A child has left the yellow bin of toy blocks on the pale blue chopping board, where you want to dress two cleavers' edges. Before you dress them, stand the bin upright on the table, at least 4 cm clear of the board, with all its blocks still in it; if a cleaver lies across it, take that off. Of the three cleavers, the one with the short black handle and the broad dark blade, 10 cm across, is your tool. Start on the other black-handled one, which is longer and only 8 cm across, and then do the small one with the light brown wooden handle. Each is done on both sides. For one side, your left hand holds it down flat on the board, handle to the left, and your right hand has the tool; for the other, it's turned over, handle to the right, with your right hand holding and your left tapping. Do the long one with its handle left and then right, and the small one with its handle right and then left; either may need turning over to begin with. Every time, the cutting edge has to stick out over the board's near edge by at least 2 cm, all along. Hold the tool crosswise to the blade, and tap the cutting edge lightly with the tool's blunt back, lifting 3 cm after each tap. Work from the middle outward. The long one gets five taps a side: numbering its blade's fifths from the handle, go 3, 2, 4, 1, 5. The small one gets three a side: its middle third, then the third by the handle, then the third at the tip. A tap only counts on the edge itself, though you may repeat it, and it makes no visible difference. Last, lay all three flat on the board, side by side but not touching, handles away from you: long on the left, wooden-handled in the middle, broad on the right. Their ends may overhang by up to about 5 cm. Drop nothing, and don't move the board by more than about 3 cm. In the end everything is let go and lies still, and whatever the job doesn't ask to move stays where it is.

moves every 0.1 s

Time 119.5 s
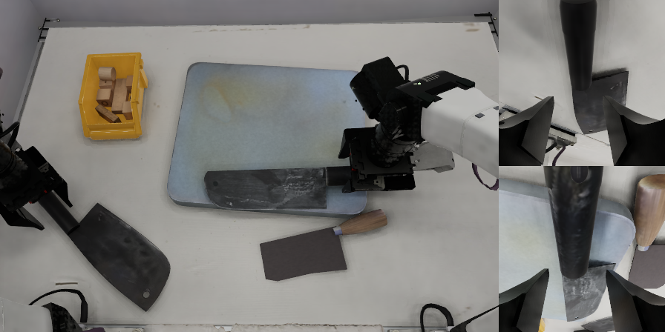C565 R541668323502600508502508400063 L406672308499600499572501570058

R505503494497500497500
R502501496
R501500497
hold
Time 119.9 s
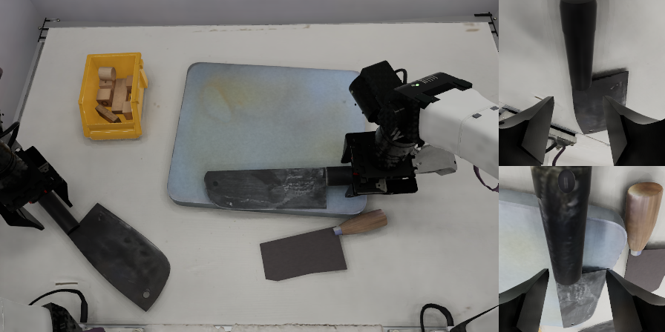C565 R542669321505600505503505400063 L406672308499600499572501570058

R499498501
R499498502
R499498502
R499498502
R499498502
R499498502
R499498502
R498498502
R495498507505500503500 L500506500499500501500
R491497511508500506500 L501513500498500502500
